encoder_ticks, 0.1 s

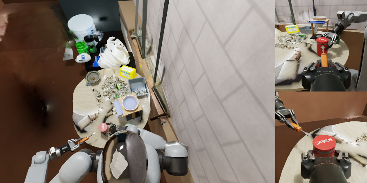R joints -57 71 -37 103 10 -29 -11, 262 242 56, 22 84 -49, 97 -25 0, 71. L joints -42 48 113 -93 -39 -30 68, 168 372 96, 50 -76 -42, -84 -55 1, 22. Camera -13 -34 1281, 45 -1 -89, -2 -100 1
1403,2853,1628,3220,2161,1716,1918,71,1569,2589,3333,992,1601,1703,2825,22

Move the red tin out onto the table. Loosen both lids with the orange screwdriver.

1407,2854,1620,3217,2167,1718,1925,29,1564,2593,3331,992,1604,1708,2830,0
